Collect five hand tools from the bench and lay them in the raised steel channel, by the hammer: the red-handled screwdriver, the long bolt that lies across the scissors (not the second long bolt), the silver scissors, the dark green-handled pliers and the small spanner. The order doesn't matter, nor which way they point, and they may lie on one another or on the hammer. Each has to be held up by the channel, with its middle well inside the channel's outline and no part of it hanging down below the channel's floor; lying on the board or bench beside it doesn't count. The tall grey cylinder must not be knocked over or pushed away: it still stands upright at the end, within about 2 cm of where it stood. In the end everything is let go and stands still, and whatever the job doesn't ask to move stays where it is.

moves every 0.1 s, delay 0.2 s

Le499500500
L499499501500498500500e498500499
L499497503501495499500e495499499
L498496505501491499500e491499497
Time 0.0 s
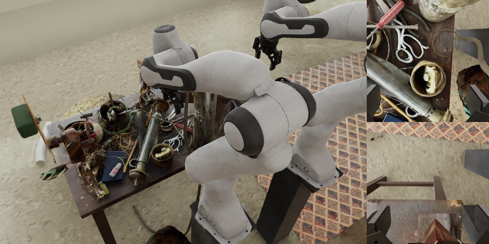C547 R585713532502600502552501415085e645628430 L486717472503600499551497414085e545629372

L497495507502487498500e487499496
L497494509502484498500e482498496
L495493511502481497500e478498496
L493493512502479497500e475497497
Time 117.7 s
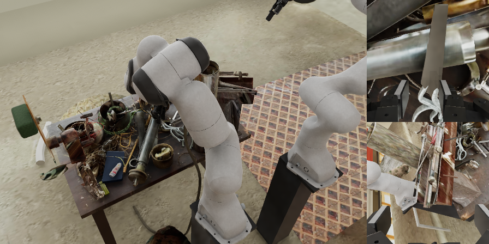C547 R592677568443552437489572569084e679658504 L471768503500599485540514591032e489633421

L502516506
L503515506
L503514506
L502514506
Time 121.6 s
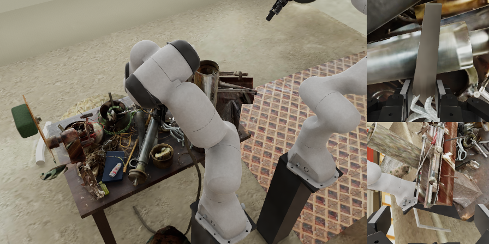C547 R592677568443552436489572568084e680658504 L472773504501599484540514591023e484637422

hold
L501490500
L501480498
L497460494500504500490
L494443488499508501490
L489435485499514503490
L487437485500516505490
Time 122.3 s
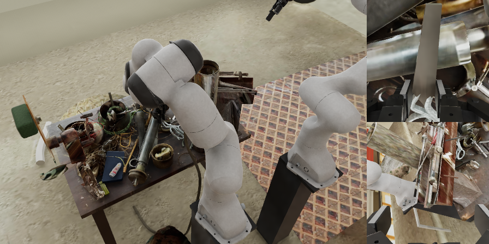C547 R592677568443552436489572568084e680658504 L471767504503599486542511590023e488634420

L488454485499514506490
L486462489498519506490e534486487
L483464496497524505490e504496480
L484456508498530503490
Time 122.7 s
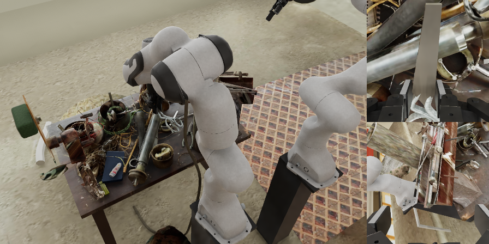C547 R592677568443552436489572568084e680658504 L467750500496599487557512581023e505625414

L483446517499534501490
L488435524500536500490
L492428527501537499490
L500424528501537499490
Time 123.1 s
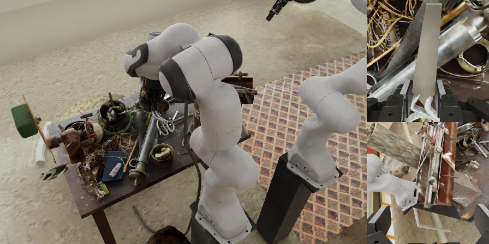C547 R592677568443552436489572569084e680658504 L464743499487598482577521561023e508624412

L505422528500537499490
L513422527499537500490
L519423527499537501490
L528427526498536503490
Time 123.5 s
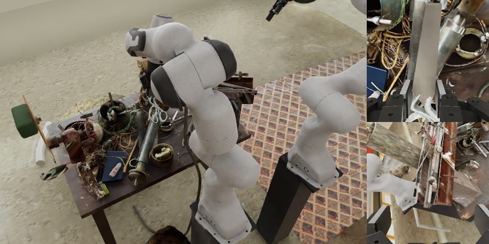C547 R592677568443552436489572569084e680658504 L465727506480597483594524525023e504625406

L536431526498536504490
L544437525496536504490
L549441525495536504490
L553448523493535504490
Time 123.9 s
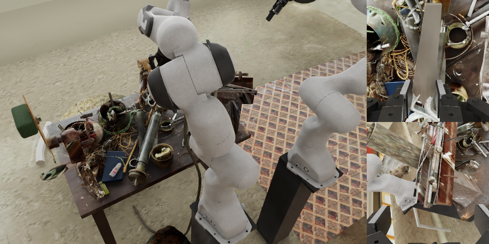C547 R592677568443552436489572569084e680658504 L475712512471595486595527486023e503625404

L555452521492534505490
L556459517492534506490
L556465515491534507490
L556473510491534508490
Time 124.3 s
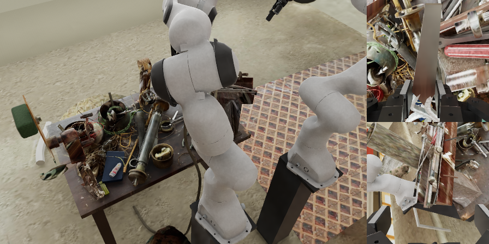C547 R592677568443552436489572569084e680658504 L495704518464593489582525448023e505624407

L556479507492534509490
L556487502491534509490
L557494497490533509490
L553499491489531509490
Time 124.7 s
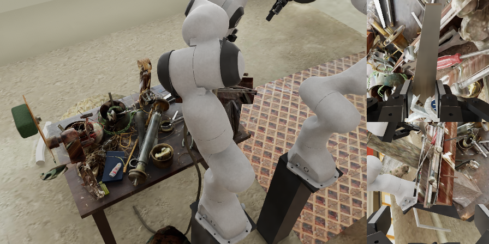C547 R592677568443552436489572569084e680658504 L516702519456590493555520419023e509624411

L549501487488528509490
L538498488490522508490
L530494491492517506490
L516487498497510503490
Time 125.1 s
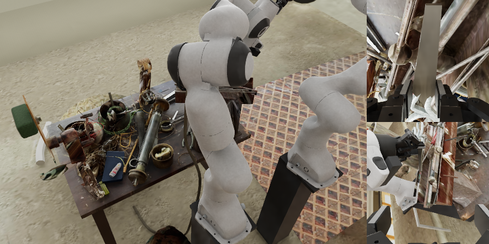C547 R592677568443552436489572569084e680658504 L535708514448585495525510404023e515623414

L507482502500505501490
L501479505
L499478506
L499477506
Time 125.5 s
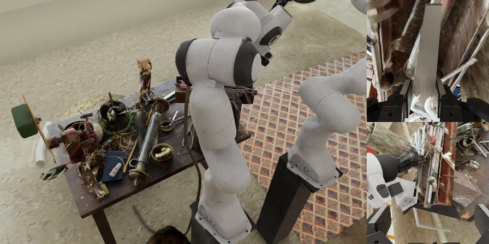C547 R592677568443552436489572569084e680658504 L541712511443582496512504401023e519623415

L499477506503499499490
L499478506
L500482504
L500488502
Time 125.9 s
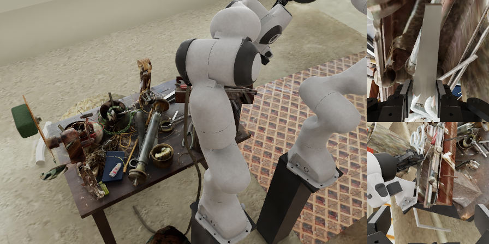C547 R592677568443552436489572569084e680658504 L540710512443582496513504401023e519623415

L500495500
hold
L500502498
L500503498
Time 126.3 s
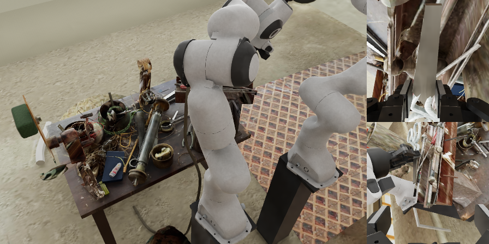C547 R592677568443552436489572569084e680658504 L540705513444583498513506401023e518623415

L500504498
L500504498
L500503499
L500502500
hold
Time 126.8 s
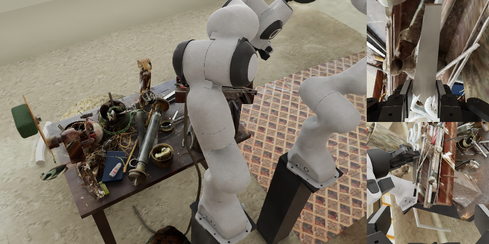C547 R592677568443552436489572569084e680658504 L540706513443582498513506401023e517623415

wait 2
L501509501
L502516501501498500490
L502517501
L502520502
L503520504
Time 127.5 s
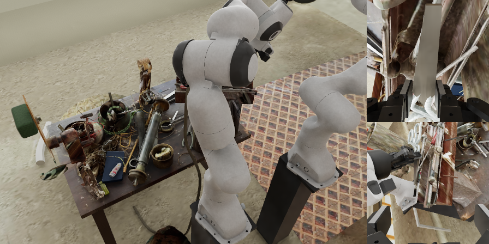C547 R592677568443552436489572569084e680658504 L541707512443582498513506401023e517623415

L503519505
L503517505
L502514506
L502513507
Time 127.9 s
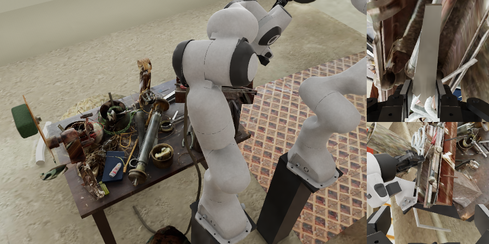C547 R592677568443552436489572569084e680658504 L541712511444583498513506401023e517623415

L502514507501498502490
L502515508501497502490
L502515507501497502490
L501512508500497502490
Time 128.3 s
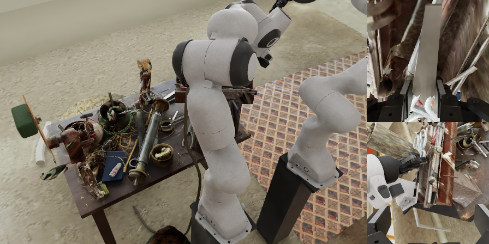C547 R592677568443552436489572569084e680658504 L541714511445584498513506401023e517623415

L501510507500498502490
L501508507500498502490
L502507507500498502490
L502506507500498502490
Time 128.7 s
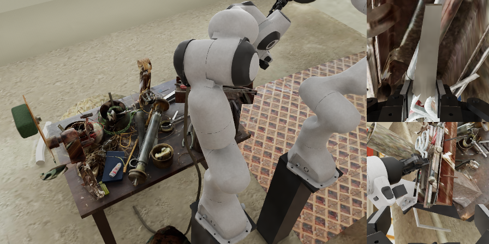C547 R592677568443552436489572569084e680658504 L541716511445583498513506401023e518623415

L501506507500498502490
L501505507500497502490
L501504505500498502490
L503501503
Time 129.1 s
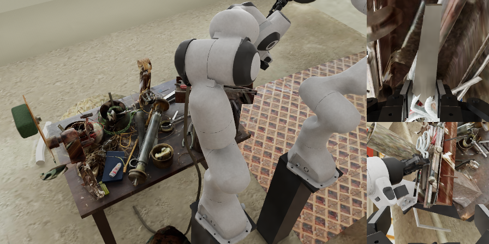C547 R592677568443552436489572569084e680658504 L541717512444583499513507401023e519623416

L503499502
L503498501
L501498500
hold
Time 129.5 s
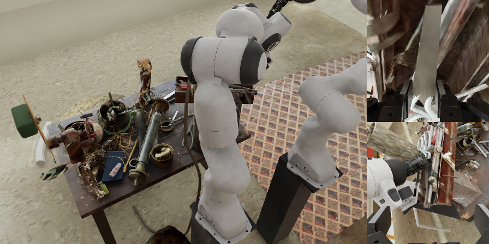C547 R592677568443552436489572569084e680658504 L542718513443582498514507401023e523622417

L499499498
L498500497
L498500497
L499500497
L499500497
L499500497
L499500497
L497500497
L495500497
L493500497
L492500496
L493501496
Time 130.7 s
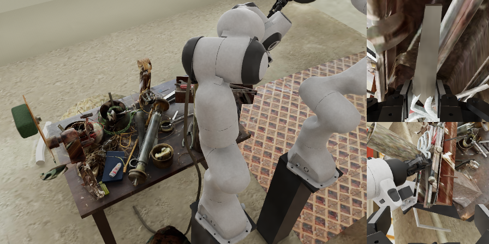C547 R592677568443552436489572569084e680658504 L542718513443582498515508401023e523622417

L495501496
L496501497
L496500497
L496500498500501499514
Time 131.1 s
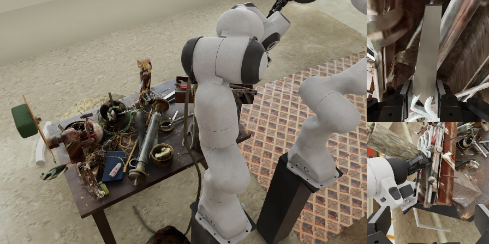C547 R592677568443552436489572569084e680658504 L541718513443582497515507401023e523622417

L496500498500501499509
L497500498500501499509
L497500498
L498500498
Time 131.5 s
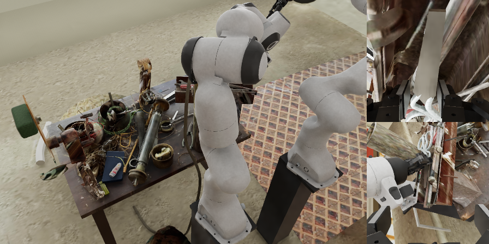C547 R592677568443552436489572569084e680658504 L541718513443582497515507401031e523622417

L498501498
hold
hold
hold
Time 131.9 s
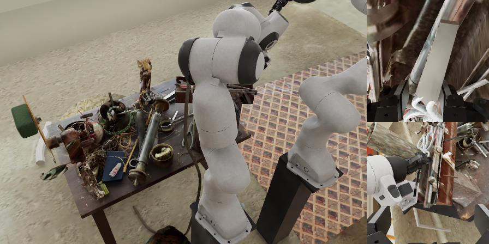C547 R592677568443552436489572569084e680658504 L540718512444583496515506401032e521623416

L501500502
L501500502
hold
hold
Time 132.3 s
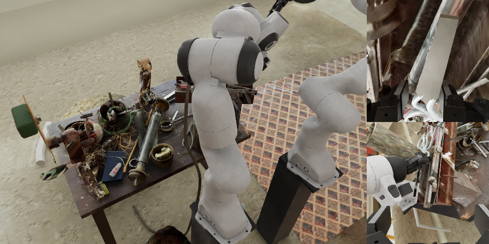C547 R592677568443552436489572569084e680658504 L540718512444583497514506401032e520623416

hold
L501497501
L501494501
L503486502
L504477502
L504478501
L503482501
L501489500
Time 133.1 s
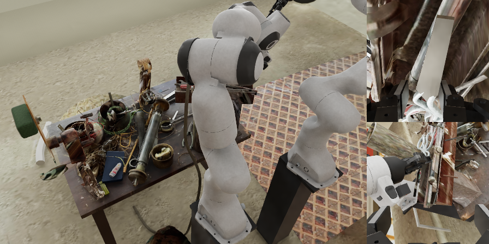C547 R592677568443552436489572569084e680658504 L541716512443582498514507401032e520622416

L500493500
L499494500
L500495500
L501496500
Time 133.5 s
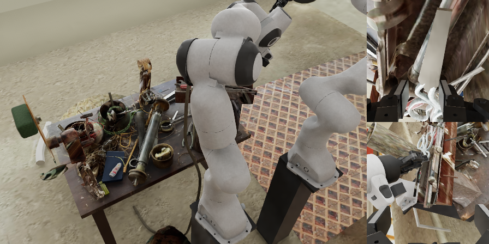C547 R592677568443552436489572569084e680658504 L541713513443582498514507401032e520623416

L501498500
hold
L502501499
L502501499
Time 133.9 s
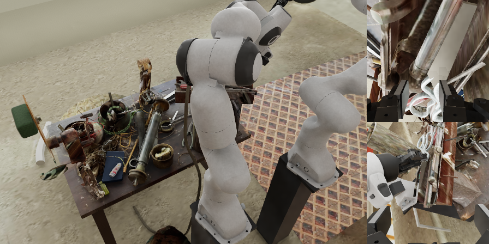C547 R592677568443552436489572569084e680658504 L541712513443582498515508401032e520623416

L502501499
L502501499
L501501499
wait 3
L501490500
L501479501501499499500
L490471505504498496500
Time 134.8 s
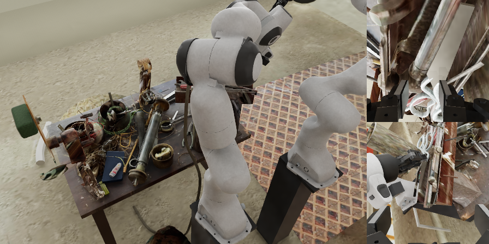C547 R592677568443552436489572569084e680658504 L541712513443582498514507401032e519623416

L480467510507498493500
L457472515511496488500
L437478520514495484500
L422490520515492480469
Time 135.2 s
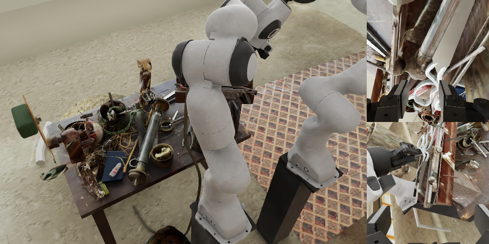C547 R592677568443552436489572569084e680658504 L539705514446584499517510402032e515623414

L417502519517492476469
L417515510517492474470
L421522502517492474486
L429529487518492473500
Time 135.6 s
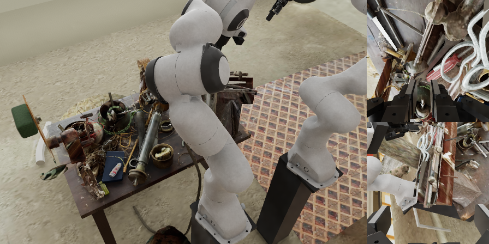C547 R592677568443552436489572569084e680658504 L515699521461592506529518406008e497628406

L435532477519491473500
L445537465519491472500
L452540457519490472499
L467545453518490472499e473570410
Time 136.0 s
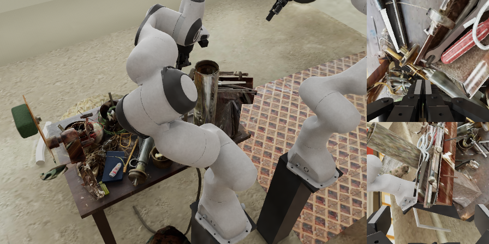C547 R592677568443552436489572569084e680658504 L487710517488598517547521414002e478641387

L478548451518489472499
L497554455516489474499
L511557459514489475499
L527561468511489478499
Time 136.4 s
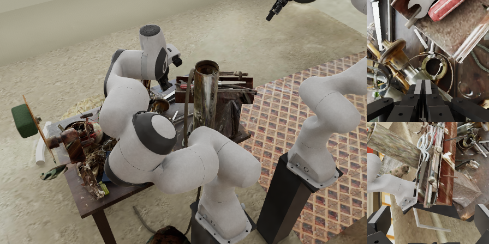C547 R592677568443552436489572569084e680658504 L477724503510596527561515422002e471656367

L535563475509490480499
L540565484506491483499
L540566489503491485499
L535566496501491489499
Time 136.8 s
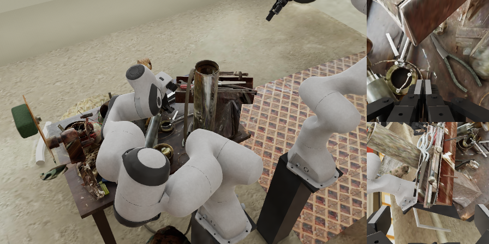C547 R592677568443552436489572569084e680658504 L483745492530588535570505429002e470671354

L529565502499492493499
L519557506498493497499
L509549507497494500499
L495530506497495503499
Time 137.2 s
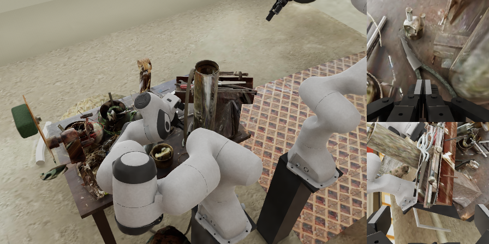C547 R592677568443552436489572569084e680658504 L497766490541583538573495432002e466678355

L483516504498495505499
L477505502499495507499
L476501500500495507499
L479501498500495506499
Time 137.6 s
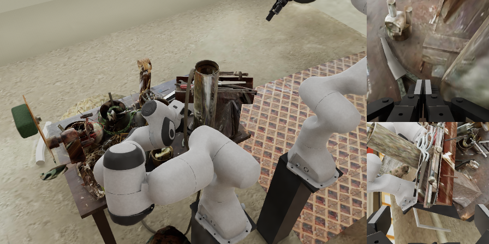C547 R592677568443552436489572569084e680658504 L503776492545582536573490432002e459681363

L480501498500495506499
L483501496499496505499
L487502495498497504499
L492501495499499503499
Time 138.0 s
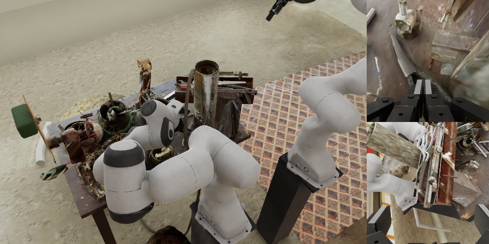C547 R592677568443552436489572569084e680658504 L500776493542582538575493434002e460679364

L496500497
hold
L503497501
L504497501
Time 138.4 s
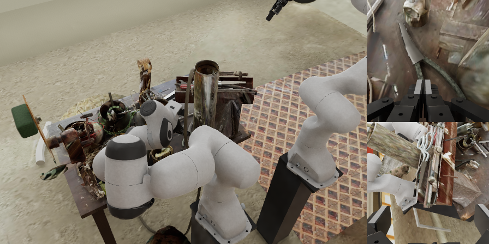C547 R592677568443552436489572569084e680658504 L497777491538585538577494436002e461675365

L504497501
L504498500
L504499500
L503499500
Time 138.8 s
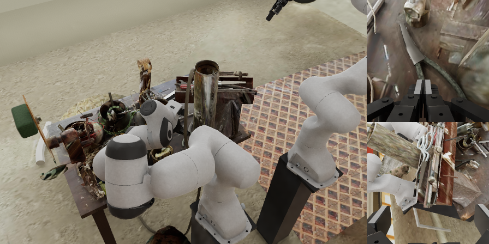C547 R592677568443552436489572569084e680658504 L497776491537585538576495436002e461675365

L502499501
hold
hold
hold
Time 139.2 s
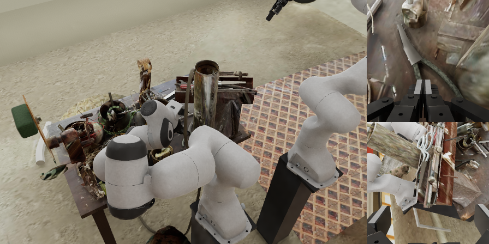C547 R592677568443552436489572569084e680658504 L498776491538585538576495436002e461675365

L502505501499500499499
L503509500499500498499
L503510500
L504512500
L505512502498501498499
L505512503
L504511504
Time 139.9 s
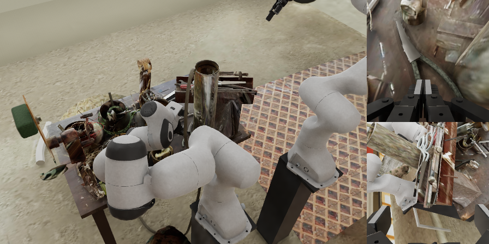C547 R592677568443552436489572569084e680658504 L498777490538585537577494436002e461675365

L502511505
L500512505
L499512505
L499512506
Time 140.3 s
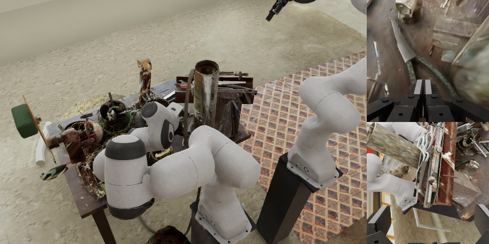C547 R592677568443552436489572569084e680658504 L499778490539585536576492436002e460675365

L498512507
L498512507
L498512508
L498512508
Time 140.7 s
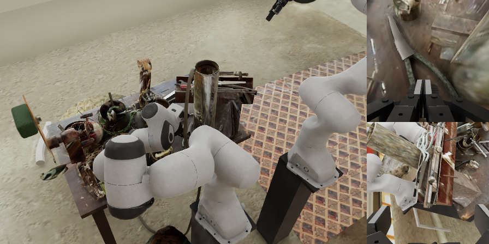C547 R592677568443552436489572569084e680658504 L499780489539585536576492436002e460676366

L498510508
L498509508
L498508508
L498507508
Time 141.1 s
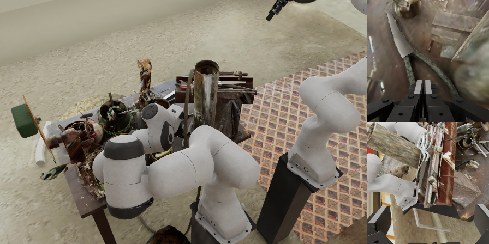C547 R592677568443552436489572569084e680658504 L499781489539585535576492436002e459677366

L498507508
L498507508
L499506507
L499504506
L500502503
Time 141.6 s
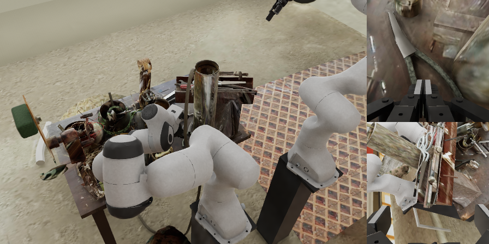C547 R592677568443552436489572569084e680658504 L499782490539585535576492436002e459678367

L499501500
L499501498
L499501497
L499501497
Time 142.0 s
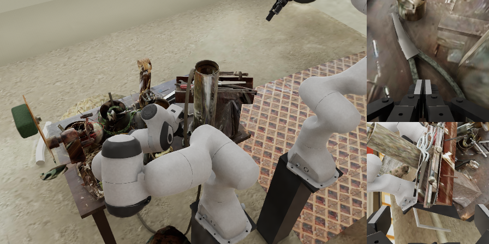C547 R592677568443552436489572569084e680658504 L499783492540584536576492436002e457679369

L499501497
L499501497
L499501497
L499501497
L499501497
L498502499
L497504501
L495504501
L493503501
L492502501
L492502501
L491501501
L490500501
L489500501
L489500501
L489501501
L489502501
L489502501
L489503500
L487504500
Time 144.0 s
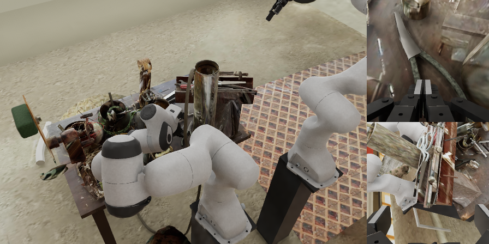C547 R592677568443552436489572569084e680658504 L498783492539584537577492436002e457679368

L486505500
L484505499
L483505499
L483505498
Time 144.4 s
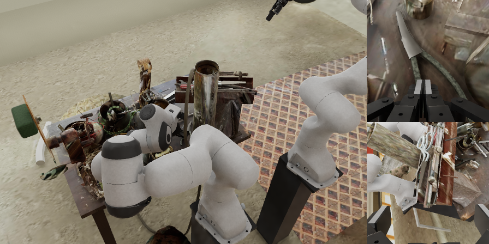C547 R592677568443552436489572569084e680658504 L497783492539584537577493436002e457679368

L484505498
L484505497
L484505497
L484505496497501500499
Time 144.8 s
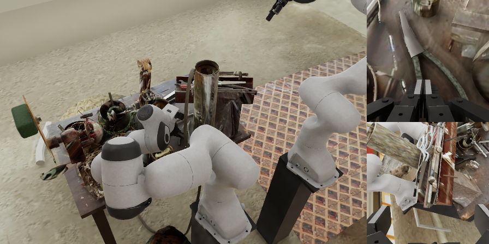C547 R592677568443552436489572569084e680658504 L494783493539584538577493437002e457680368

L483505496497502500499
L483505496497502500499
L482505496497502500499
L482505496497502500499
